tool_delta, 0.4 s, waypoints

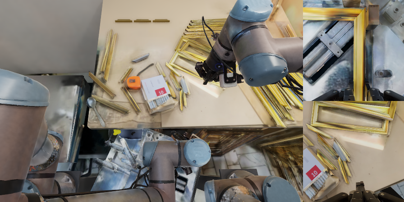R 220 536 321, 0 100 0, 93 0 -36, 0. L 131 773 47, 0 100 0, -40 0 92, 21. Camera 757, 1 92 40, 100 -1 0

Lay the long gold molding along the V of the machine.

R500500500 L499500493500500499515
